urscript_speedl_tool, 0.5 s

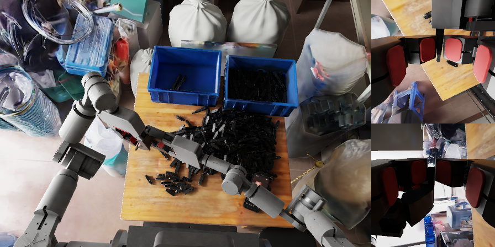R -190 1171 473, -88 17 44, 15 98 -9, 2. L -208 1170 428, 16 98 -8, 86 -18 -48, 2. Camera 1291, 0 91 41, 100 0 0

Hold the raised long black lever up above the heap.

speedl(in_tool([0.000, 0.001, 0.027, 0.00, 0.00, 0.00]), a=5) # right
rq_move(255) # right
speedl(in_tool([0.000, 0.000, 0.000, 0.00, 0.00, 0.00]), a=5) # left
rq_move(255) # left
